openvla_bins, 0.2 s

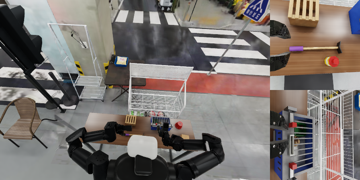R 268 390 1184, 1 -12 99, 100 6 -1, 23. L -102 432 1143, 24 47 85, -5 88 -47, 34. Camera 1303, 3 -64 -77

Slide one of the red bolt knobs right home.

110 121 138 121 129 128 68 128 128 128 128 128 128 98
